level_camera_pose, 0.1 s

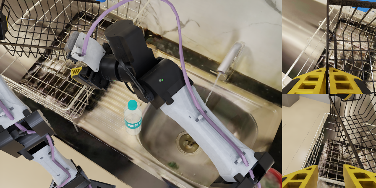R -148 523 361, -83 42 36, 31 -20 93, 30. L -375 530 501, 3 66 75, 100 0 -3, 3. Camera 922, 0 88 47, 100 0 0
R463631340417542536531480593030 L406632375503566575600500497003

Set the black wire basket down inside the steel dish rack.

R473630337417544534528480594031 L403630377486563576598501517000
